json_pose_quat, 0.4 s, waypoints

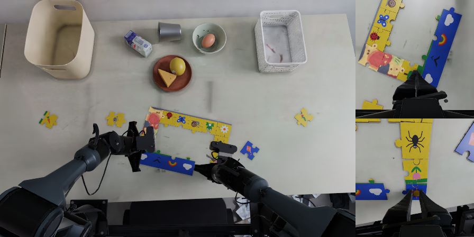R 136 -128 21, -2 0 -100, -23 -97 0, 16. L 229 119 15, 5 -35 -94, -100 -10 -1, 0. Camera 156 7 834, 21 -1 -98, -1 -100 0
{"right": {"position": [0.136, -0.128, 0.021], "rotation": [0.000, 0.993, -0.117, -0.010], "gripper": 0.016}, "left": {"position": [0.229, 0.119, 0.015], "rotation": [0.116, 0.728, -0.662, 0.137], "gripper": 0.000}}

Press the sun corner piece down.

{"right": {"position": [0.135, -0.131, 0.013], "rotation": [0.000, 0.993, -0.117, -0.011]}, "left": {"position": [0.225, 0.121, 0.011], "rotation": [0.116, 0.726, -0.666, 0.125]}}
